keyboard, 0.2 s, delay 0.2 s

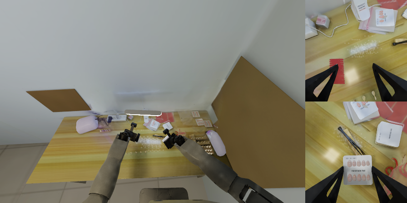R 101 926 335, -30 88 37, 78 0 63, 72. L -194 897 380, 16 86 48, 93 2 -36, 88. Base. Camera 978, -3 77 64, 100 4 0

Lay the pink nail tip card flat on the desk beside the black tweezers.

R> a24 r2 s6 j1 x12
